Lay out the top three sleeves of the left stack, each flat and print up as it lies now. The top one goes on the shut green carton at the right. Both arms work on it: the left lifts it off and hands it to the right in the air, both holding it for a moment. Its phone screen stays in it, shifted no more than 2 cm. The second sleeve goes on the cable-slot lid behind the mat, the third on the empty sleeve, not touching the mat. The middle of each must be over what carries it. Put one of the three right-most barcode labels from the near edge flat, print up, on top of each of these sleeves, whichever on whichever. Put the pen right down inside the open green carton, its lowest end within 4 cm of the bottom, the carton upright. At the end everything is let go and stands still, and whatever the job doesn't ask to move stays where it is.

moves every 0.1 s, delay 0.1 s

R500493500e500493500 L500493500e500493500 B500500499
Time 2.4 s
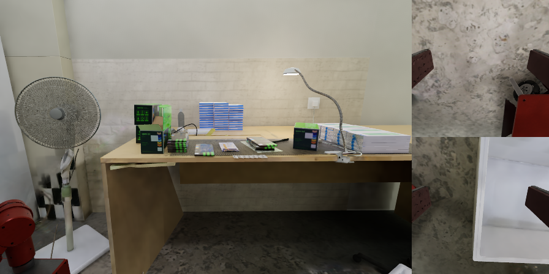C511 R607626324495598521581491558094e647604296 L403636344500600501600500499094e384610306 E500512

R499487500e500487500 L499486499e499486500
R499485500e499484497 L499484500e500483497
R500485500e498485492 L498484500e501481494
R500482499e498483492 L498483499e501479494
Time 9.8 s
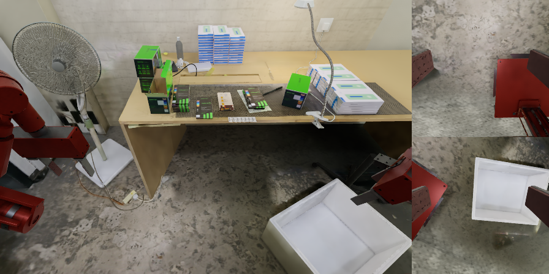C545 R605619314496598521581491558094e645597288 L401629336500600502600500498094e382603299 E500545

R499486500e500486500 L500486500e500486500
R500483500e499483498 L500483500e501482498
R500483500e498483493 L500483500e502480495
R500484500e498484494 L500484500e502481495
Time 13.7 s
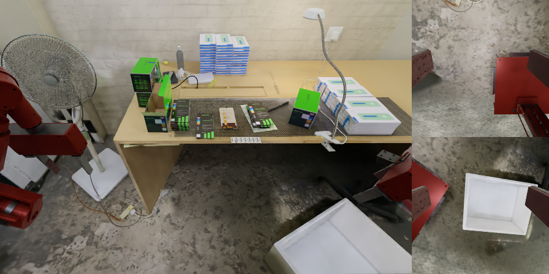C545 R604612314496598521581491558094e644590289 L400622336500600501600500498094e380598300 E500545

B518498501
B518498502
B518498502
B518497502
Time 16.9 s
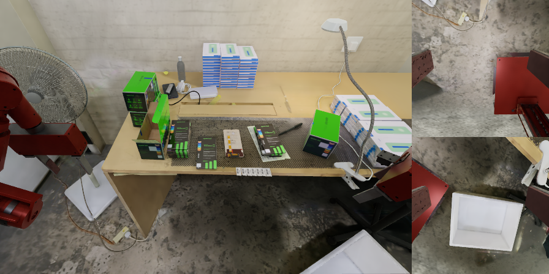C545 R602611317495598521581491558094e644590292 L399622337500600501600500499094e380597301 E500545

B518497501
B518497501
B518498502
B518498502
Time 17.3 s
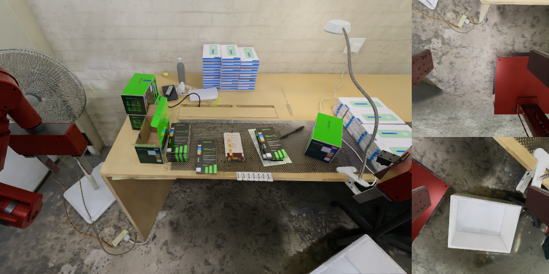C546 R605615317495598521580491559094e646593293 L401625336500600501600500499094e382601300 E500545

B518498501
B518498501
B518498502
B518498502
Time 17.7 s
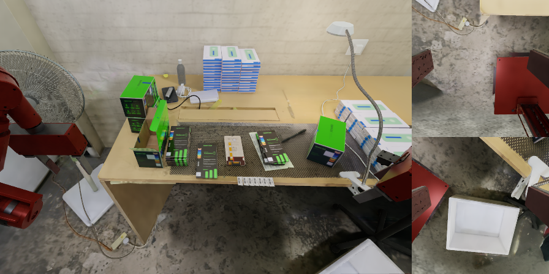C545 R603614318495598521581491558094e644592293 L399624339500600501600500498094e380600303 E500545

B513498501
B508498501
hold
hold
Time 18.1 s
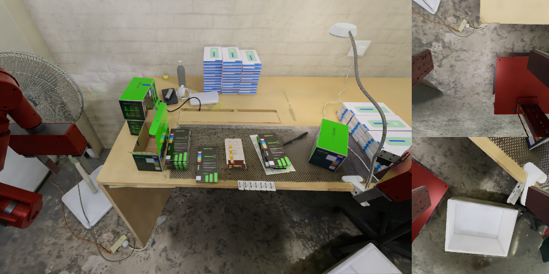C544 R600614315495598521581491558094e641593290 L396625337500600501600500498094e377600301 E500545

hold
hold
R497500507502505501500 L512498499500502500460
R493500514504511501500 L523497497499504500460
R488499525507518502500 L539496495499506500463
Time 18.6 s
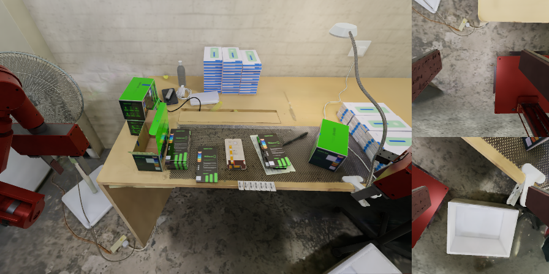C544 R599614318497597524586491550094e639593291 L401624336500600500600500495059e381599303 E500545

R484499533510523503500 L552495494499508500480e521489513
R483499534511524503500 L556494494498510500492e519485514
R483498535511524503500 L554494493498510501500
R483498535510524503500 L555494493499509500500
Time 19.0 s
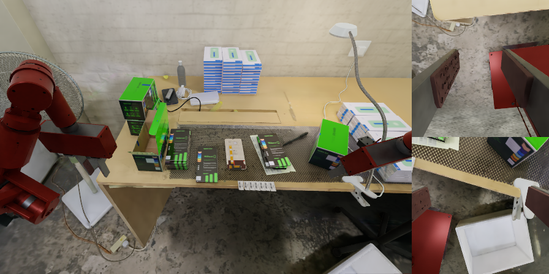C544 R592614333504592539599490513094e631594297 L424622333499600498598501482040e391595308 E500545

R482499534510524503500 L556494493499509500500e528482512
R482500534510524503500e465507513 L556494494498509500500e524477512
R483500535510524503500e461508512 L555494494498508499500
R483505536509524502500 L555494497498505495500
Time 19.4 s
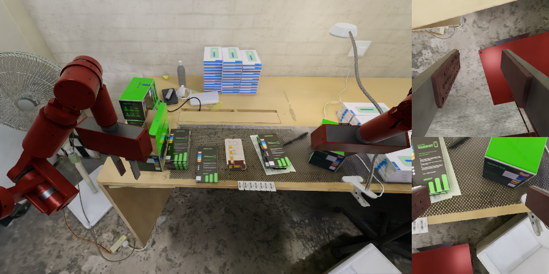C544 R585614348517585549596496474094e618595303 L448620330499600495595499470040e404589312 E500545

R483508538508524500500 L555495500497502491500e521484504
R484513541507523498500 L555496504496497486500e512489503
R484517543506522498500e449507504 L555497508496494482500
R484521544505522497500e442506502 L555497510495491479500
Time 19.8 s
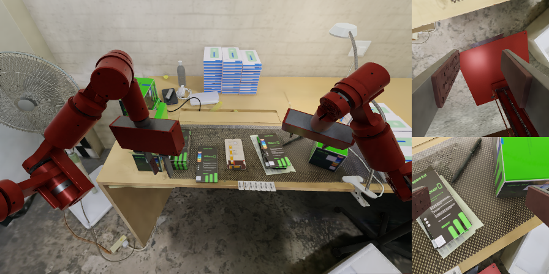C544 R579620367537579549580500440094e600595306 L472618331520598491594478473040e413586312 E500545

R483525544504523497500 L555498512493489477500
R487518534503517497500 L542499510494491482500e496508497
R490511523502511498500 L529499506496494487500e491504500
R494505511501505500500 L513499503499497494500
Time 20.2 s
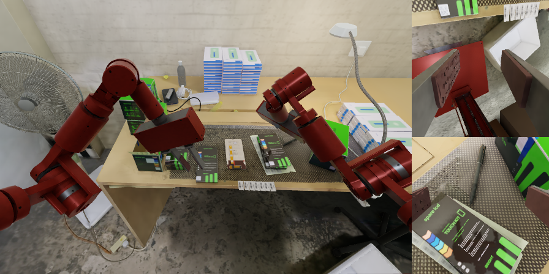C544 R574628381551576540562499422094e581595307 L491618335546588487587453487040e415589310 E500545

R497500502 L502499501
hold
hold
hold
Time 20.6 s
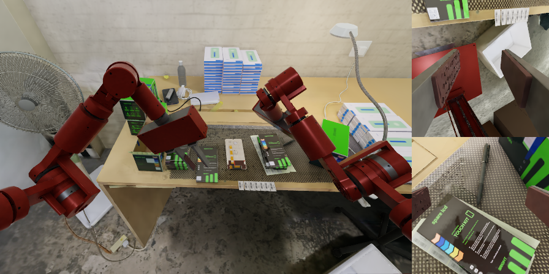C544 R573629382552576540561500420094e575594306 L493617335549586487586450489040e414590310 E500545

R503504502501501499460
R506508505501503498460
R512514508502505496460
R516518510503505495474
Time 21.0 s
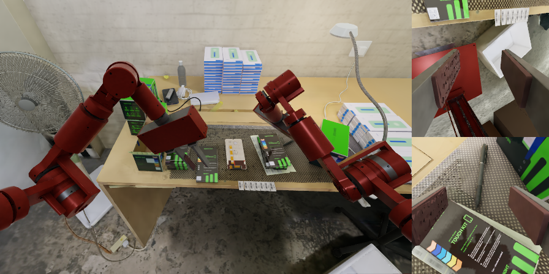C544 R575632384555574539558500418053e575594306 L493617335549586487586450489040e414590310 E500545

R516519511503505495488
R516520512502506496500e486496498
R515520511502505497500e484495497
R512520509502503497500
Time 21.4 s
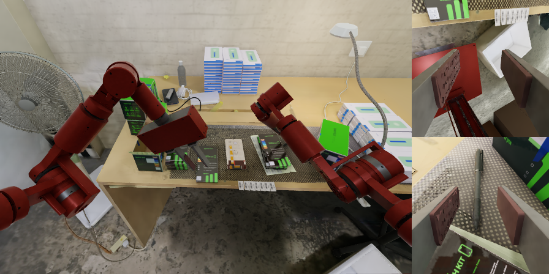C544 R583641390564568537550500413036e571594305 L493617335549586487586450489040e414590310 E500545

R511519507
R509518505
R507514504
R505511503
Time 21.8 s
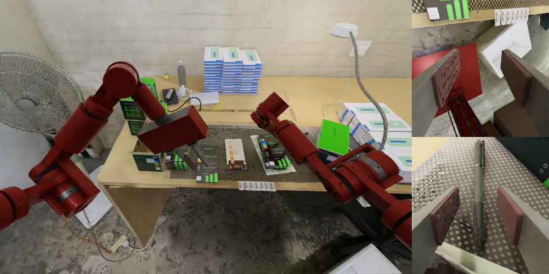C544 R587649392565567536549500413036e569593305 L493617335549586487586450489040e414590310 E500545

R503506502
hold
hold
hold
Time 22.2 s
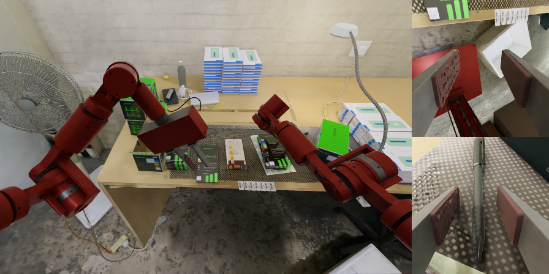C544 R588651393565567536549500413036e568593305 L493617335549586487586450489040e414590310 E500545

hold
hold
R500499500500500500465
R500499500500500500465
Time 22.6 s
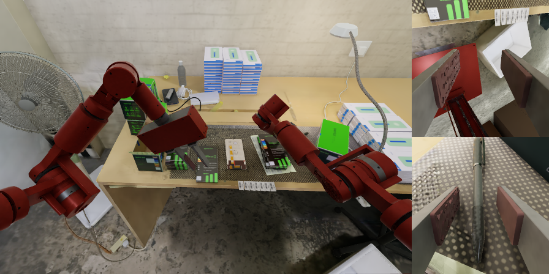C544 R588651393565567536549500413019e568593305 L493617335549586487586450489040e414590310 E500545

R500499500500500500482
R500499500500500500491
R500500500500500500491
R500500500500500500491
R499493500 L501499501495496499500
R497487499 L503498503491491498500
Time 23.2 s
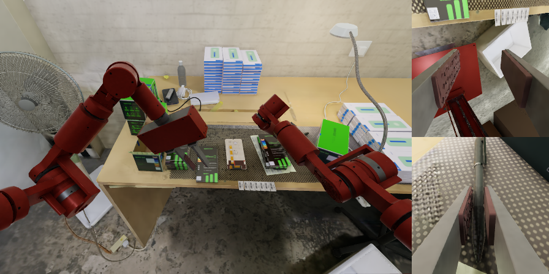C544 R588650392565567536549500413011e568593304 L492618336549586486586449493040e414589310 E500545

R495480498 L505496505485485497500
R493475497500498500491 L507495507480481496500e494492504
R490476492500491500491 L507495508480480496500e491492504
R487480487500486500491 L505495508480480497500
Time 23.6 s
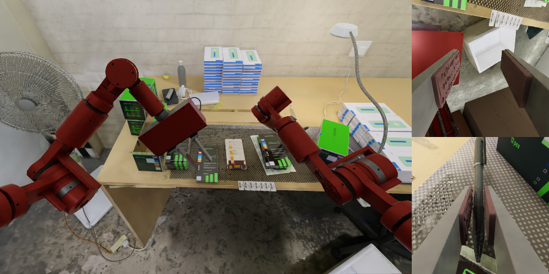C544 R584639391562567541555500417011e570598302 L495616338558578478580449530040e413589311 E500545

R485486482500480500491 L506495507480481496500
R481487479500474501491 L507494508480481496500
R481488477499473501491 L507495508480480496500
R481487478500472500491e523527476 L507495507480480496500e490505499
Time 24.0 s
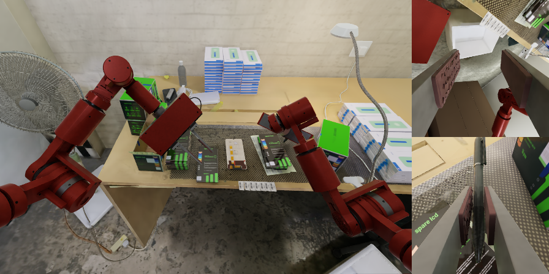C544 R576632383543567561582500442011e580614292 L498614342569568475562461567040e412590310 E500545

R480487478500472500491e523522479 L507495507480480496500e488506499
R480488477500473500491 L506495509480480497500
R480487479500473500491 L506496508479481496500
R479487479500473501491 L506495508480480496500
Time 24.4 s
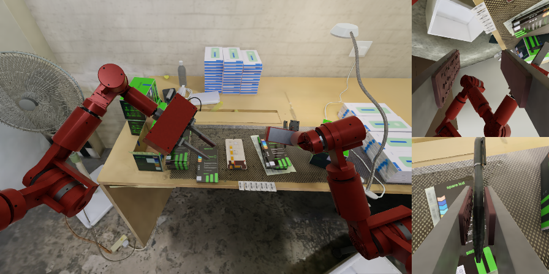C544 R566627373513567573599499483011e590622284 L501612345580556478536484592040e409594309 E500545

R479488479500473501491 L505496506485484497500
R479490480500472500491 L504497505489489498500e491506497
R479492481500472501491 L502499503494495499500e490500501
R478493481501473501491
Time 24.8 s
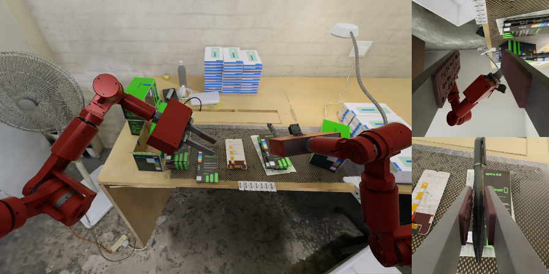C544 R556622364480567572596500527011e601623281 L503611347585550484519501598040e407598307 E500545

R478494481501473501491
R477494481500472501491e523494502
R478493482500472501491e519491505
R478492482500472501491 Le492497502
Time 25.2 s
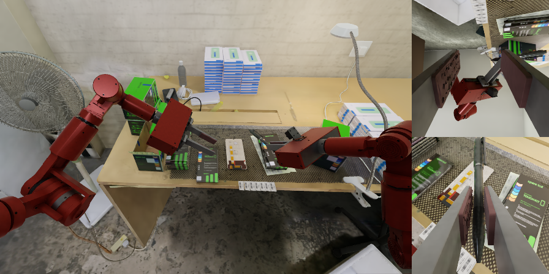C544 R546620356451566557576500565011e609622281 L503611347585550483519501598040e406598307 E500545

R477492481500473501491 Le491496502
R477492481501473501491
R478493481500472501491
R477493481500472501491
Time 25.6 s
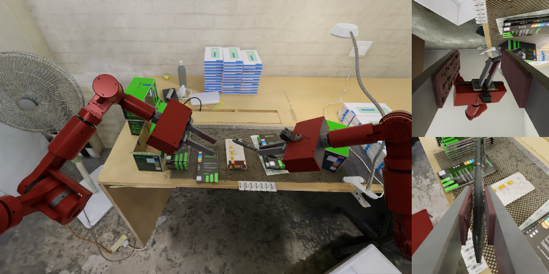C544 R536617348431565532542500591011e610618286 L503611348585550484519500598040e405597307 E500545

R482493485500479501491
R488495489500485501491
R494497495500493500491
R498498500 Le494497501
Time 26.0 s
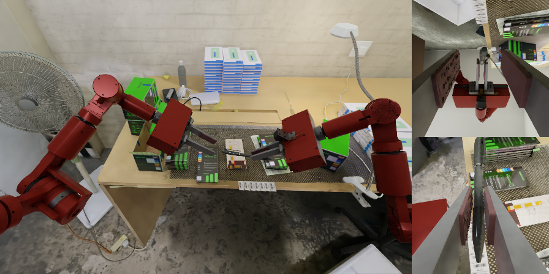C544 R531615343425564514519501598011e609614290 L503611348585550483519500598040e404597307 E500545

Le494498501
hold
hold
hold
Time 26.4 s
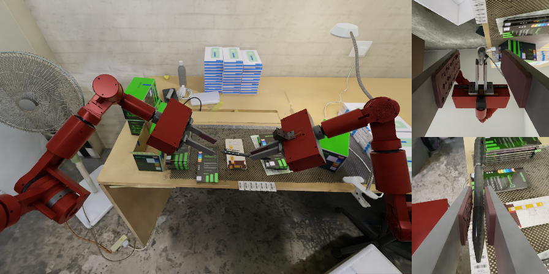C544 R530615343425564514519500598011e608614291 L503611348585550484519500598040e404597308 E500545

hold
L503501499
L506503499
L512505498
L517507497
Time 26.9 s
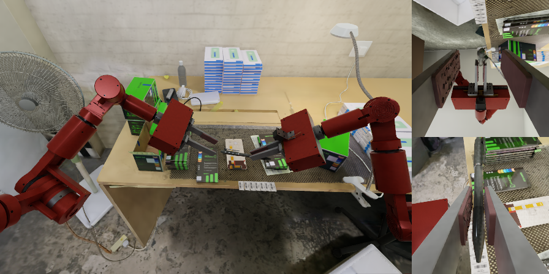C544 R530615343425564514519500598011e608614291 L505611348585550484519500598040e404597308 E500545

L518508496
L518509496
L513506497e502497502
L508504498e497495503
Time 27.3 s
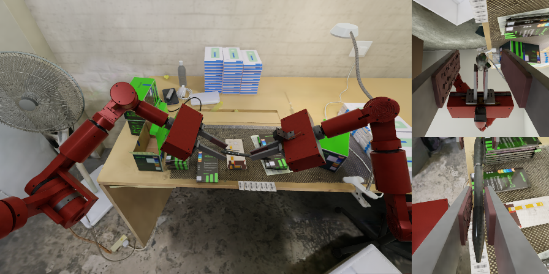C544 R530615343425564514519500598011e608614291 L513616345585550483519501598040e409597307 E500545

L503502500
hold
hold
hold
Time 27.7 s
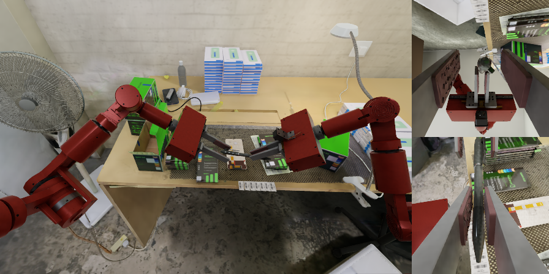C544 R530615343425564514519500598011e608614291 L514616345585550483519501598040e408597307 E500545

L501499500501500500460
L500499500501500500460
L500499500500500500477
L500500500500500500490
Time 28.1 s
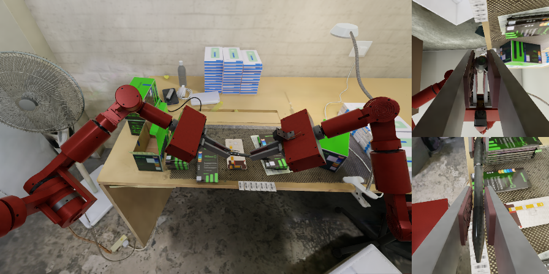C544 R530615343425564514519500598011e608614291 L514616346585550484518500598011e408597307 E500545

L500500500500500500490
L500499500500500500490
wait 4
R500500500500500500537
R500500499500500500537
R500499499500499500523
R500500500
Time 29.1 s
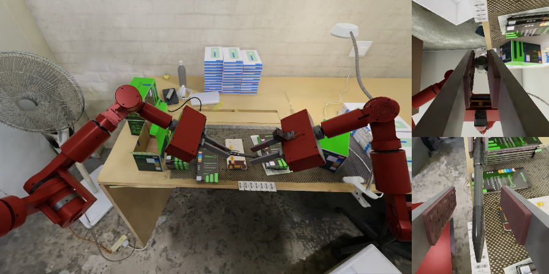C544 R530615343425564514519501598047e608614291 L514616346585550484518500598011e408597307 E500545

hold
hold
hold
R503496499 L494499501
R506493498 L488499502
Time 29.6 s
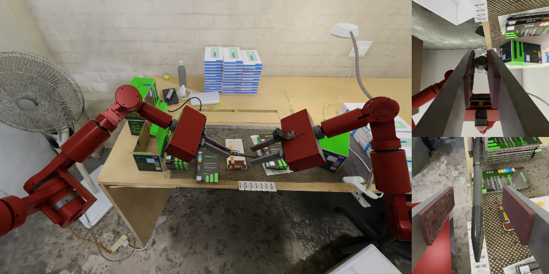C544 R530615342425565513518501598047e609613291 L513616346585550484518500598011e407596308 E500545

R510491499 L479484505
R513490500 L473470508
R513493502 L470463511504500500490
R512496504 L468461511507501500490
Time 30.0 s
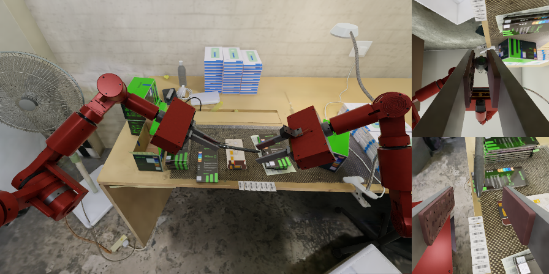C544 R535611342425565514518501598047e611612292 L502606349585550485519498598011e400593309 E500545

R511497505 L466471512516502499490
R511497505 L465480513524502498490
R506498503 L465487513526501499490
L465489513528502499490
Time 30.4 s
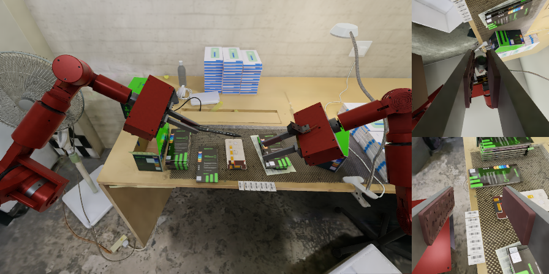C544 R539611344425565514518501598047e613611293 L489596353586551496522471593011e390591309 E500545

Re494502499 L464489513528502498490
Re494503499 L464489512528502498490
L464490512529502499490
L465489513528501499490
